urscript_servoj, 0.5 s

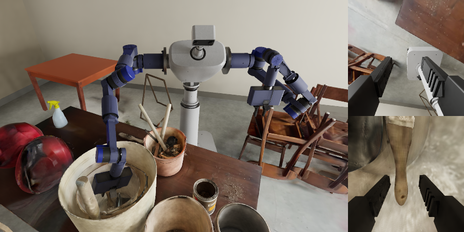R joints 42 91 -61 -22 126 78 -10, 787 -452 93, -7 -39 -92, 50 -81 30, 36. L joints -33 70 -42 -112 -92 129 -88, 499 299 317, 0 0 -100, -1 -100 0, 35. Base. Camera 1305 -164 862, -83 2 -56, 2 100 0
servoj([0.7401, 1.5956, -1.0568, -0.3767, 2.2010, 1.3662, -0.1814]) # right
rq_move(144) # right
servoj([-0.5810, 1.2234, -0.7386, -1.9484, -1.6137, 2.2598, -1.5333]) # left
rq_move(145) # left
set_base([0.000, 0.000, 0.0000])

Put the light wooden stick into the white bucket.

servoj([0.9043, 1.5969, -1.0456, -0.4628, 2.2330, 1.4597, -0.1007]) # right
rq_move(141) # right
rq_move(148) # left
set_base([0.000, 0.000, 0.0001])
